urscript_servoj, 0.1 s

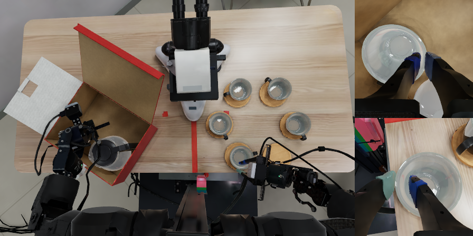R joints 1 63 -67 78 7 17 40, 106 -144 57, 14 76 -63, 98 -18 0, 17. L joints -4 -51 19 75 -56 25 50, 223 365 51, 19 19 -96, 38 -92 -11, 5. Camera 143 -4 926, 14 7 -99, 1 -100 -7
servoj([0.0112, 1.1043, -1.1627, 1.3605, 0.1161, 0.2882, 0.7034]) # right
rq_move(211) # right
servoj([-0.0612, -0.8840, 0.3264, 1.3082, -0.9809, 0.4352, 0.8644]) # left
rq_move(241) # left

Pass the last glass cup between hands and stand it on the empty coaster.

servoj([0.0169, 1.1026, -1.1636, 1.3584, 0.1139, 0.2923, 0.7004]) # right
rq_move(208) # right
rq_move(255) # left
